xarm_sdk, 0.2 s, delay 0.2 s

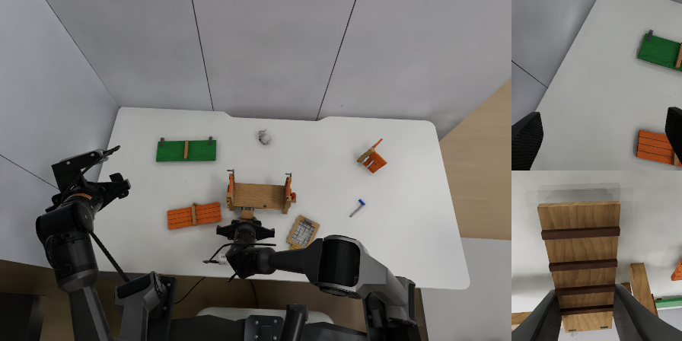R 216 66 50, 64 -1 -77, 2 100 0, 36. L 210 405 309, 56 27 -78, 42 -91 -1, 92. Camera -32 36 968, 42 1 -91, 4 -100 1
right.set_servo_cartesian([215.6, 65.7, 49.6, 179.9, 39.5, 178.9])
right.set_gripper_position(303)
left.set_servo_cartesian([210.5, 405.4, 308.5, -179.2, -38.9, 24.6])
left.set_gripper_position(780)

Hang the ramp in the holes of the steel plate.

right.set_servo_cartesian([215.1, 68.1, 47.2, 179.8, 39.1, 178.8])
right.set_gripper_position(0)
left.set_servo_cartesian([210.6, 405.4, 308.6, -179.2, -38.9, 24.7])
left.set_gripper_position(782)
